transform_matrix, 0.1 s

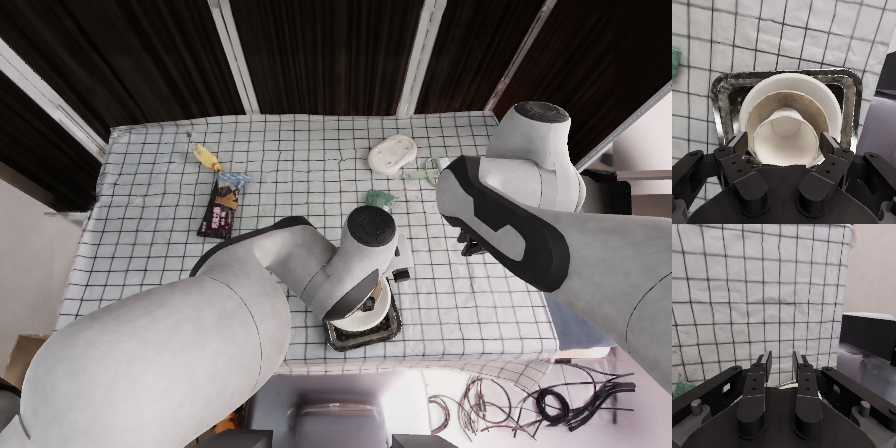R 491 -282 183, -21 0 -98, -98 -5 21, 28. L 422 -57 101, 1 0 -100, -98 -21 -1, 85. Camera 226 -11 854, 41 1 -91, 2 -100 0
right matrix: 0.046 -0.977 -0.210 0.491 -0.999 -0.046 -0.004 -0.282 -0.006 0.210 -0.978 0.183; gripper: 0.028
left matrix: 0.213 -0.977 0.010 0.422 -0.977 -0.213 -0.004 -0.057 0.006 -0.009 -1.000 0.101; gripper: 0.085

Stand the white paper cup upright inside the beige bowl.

left matrix: 0.216 -0.976 -0.001 0.420 -0.976 -0.216 -0.002 -0.056 0.002 0.001 -1.000 0.161
